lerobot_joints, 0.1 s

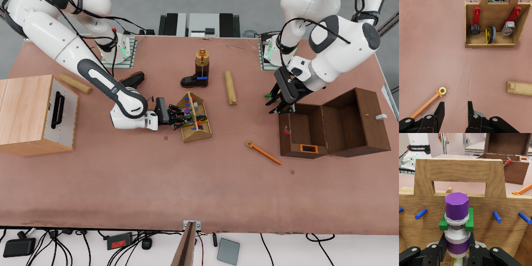R joints -6 46 40 -110 63 138 -138, 462 -37 104, -25 88 -41, 96 27 1, 34. L joints -27 -8 11 -133 -24 134 75, 498 321 285, 9 -36 -93, -97 -24 0, 36. Camera 836 32 936, -32 -1 -95, -2 100 0
{"right_j1.pos": -6.1, "right_j2.pos": 46.0, "right_j3.pos": 40.4, "right_j4.pos": -110.3, "right_j5.pos": 63.5, "right_j6.pos": 138.2, "right_j7.pos": -137.9, "right_grip.pos": 38, "left_j1.pos": -27.0, "left_j2.pos": -8.0, "left_j3.pos": 11.2, "left_j4.pos": -132.6, "left_j5.pos": -23.5, "left_j6.pos": 133.6, "left_j7.pos": 74.9, "left_grip.pos": 40}

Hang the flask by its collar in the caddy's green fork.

{"right_j1.pos": -5.9, "right_j2.pos": 46.0, "right_j3.pos": 41.0, "right_j4.pos": -110.7, "right_j5.pos": 64.9, "right_j6.pos": 140.4, "right_j7.pos": -138.3, "right_grip.pos": 1, "left_j1.pos": -27.0, "left_j2.pos": -8.0, "left_j3.pos": 11.2, "left_j4.pos": -132.6, "left_j5.pos": -23.5, "left_j6.pos": 133.6, "left_j7.pos": 74.9, "left_grip.pos": 40}
